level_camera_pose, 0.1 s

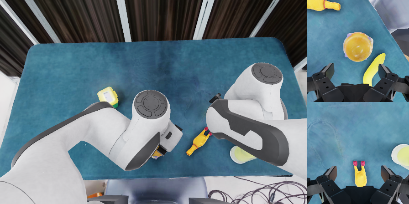R 258 724 240, 0 100 0, 64 0 -77, 85. L -14 698 159, -2 100 2, -60 1 -80, 85. Camera 860, -1 92 39, 100 1 0
R564681310500600500564500423085 L497675290498600502440501420085

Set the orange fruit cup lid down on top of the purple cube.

L491672287500600500439500421085
